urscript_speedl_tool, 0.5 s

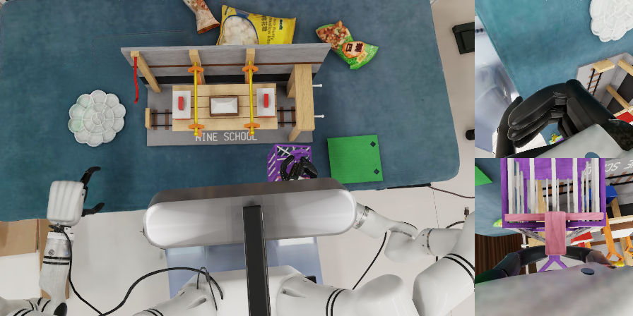R 149 936 145, -6 50 86, -99 -15 1, 14, tips 2 103 113, -13 118 145, -18 70 92, -34 75 80, -51 77 69. L -361 986 71, 47 81 34, 1 -39 92, 89, tips 2 77 137, 15 155 145, 20 69 88, 37 74 78, 53 78 69. Camera 1127, 0 99 15, 100 0 0

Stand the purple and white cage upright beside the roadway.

speedl(in_tool([0.087, 0.092, 0.022, -0.09, -0.35, -0.34]), a=5) # right
rq_move(255) # right
set_thumb([0.000, 0.000, 0.000]) # right
set_index([0.000, 0.000, 0.000]) # right
set_middle([0.000, 0.000, 0.000]) # right
set_ring([0.000, 0.000, 0.000]) # right
set_little([0.000, 0.000, 0.000]) # right
speedl(in_tool([0.000, 0.000, 0.000, 0.00, 0.00, 0.00]), a=5) # left
rq_move(25) # left
set_thumb([0.000, 0.000, 0.000]) # left
set_index([0.000, 0.000, 0.000]) # left
set_middle([0.000, 0.000, 0.000]) # left
set_ring([0.000, 0.000, 0.000]) # left
set_little([0.000, 0.000, 0.000]) # left
